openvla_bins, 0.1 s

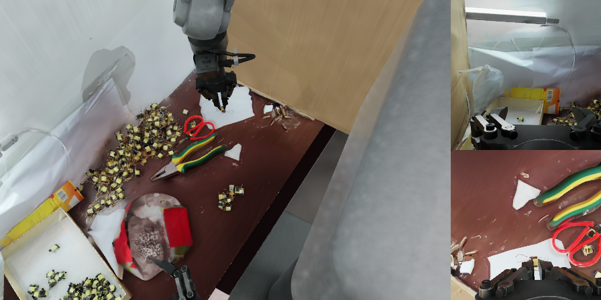R -8 -105 924, 13 46 88, -99 14 7, 9. L -150 211 593, -77 -36 53, 59 -71 38, 89. Camera 842, 0 -45 -89

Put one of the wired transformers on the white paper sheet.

126 120 140 133 128 123 5 128 128 128 128 128 128 255
